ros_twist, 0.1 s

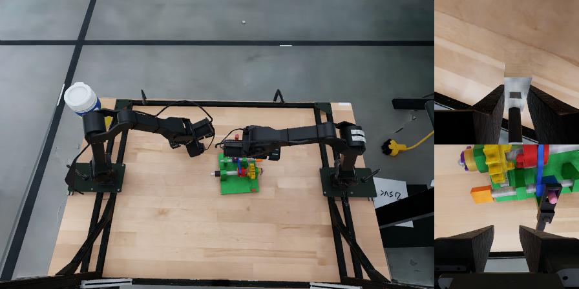R 86 -108 122, 38 -4 -92, 9 100 -1, 31. L 192 119 44, 48 -14 -87, -22 94 -27, 20. Camera -290 17 1021, 41 1 -91, 1 -100 0

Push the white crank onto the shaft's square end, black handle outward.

right_twist: {linear: {x: 0.000, y: 0.000, z: 0.000}, angular: {x: 0.00, y: 0.00, z: 0.00}}
right_gripper: {position: 0.032}
left_twist: {linear: {x: -0.114, y: -0.061, z: 0.023}, angular: {x: -1.03, y: 0.44, z: 0.65}}
left_gripper: {position: 0.007}
